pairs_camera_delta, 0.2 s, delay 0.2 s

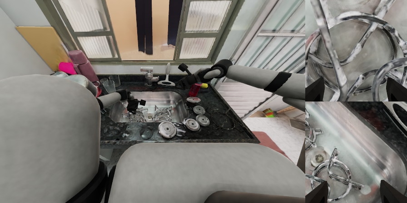R 173 -110 582, -54 16 82, 65 -54 54, 53. L -147 78 733, 15 73 66, -11 68 -73, 61. Base. Camera 488, 1 -69 -72

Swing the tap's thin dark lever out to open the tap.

R: position x=-9 y=-12 z=+4 rotation rx=+1.6 ry=+0.9 rz=+1.7 grip=+1 | L: position x=+3 y=-3 z=-8 rotation rx=+0.1 ry=+0.6 rz=+0.4 grip=+5 | base forward=+0 left=+0 turn_left=+0.0
